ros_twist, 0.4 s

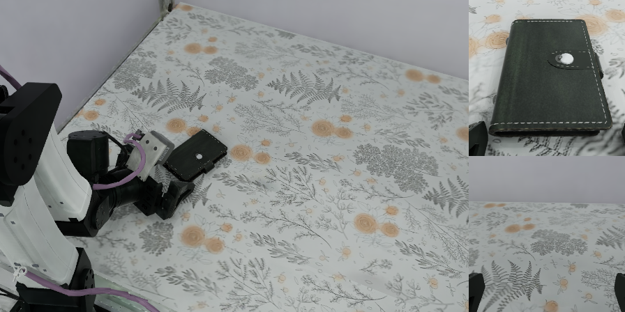R 388 -292 122, 97 14 -18, 13 -99 -4, 91. L 293 310 14, 82 -31 -49, -34 -94 3, 91. Camera -119 -4 703, 56 26 -78, 42 -91 0

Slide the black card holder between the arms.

right_twist: {linear: {x: 0.000, y: 0.000, z: 0.000}, angular: {x: 0.00, y: 0.00, z: 0.00}}
right_gripper: {position: 0.091}
left_twist: {linear: {x: 0.005, y: -0.001, z: -0.003}, angular: {x: 0.00, y: 0.00, z: 0.00}}
left_gripper: {position: 0.087}
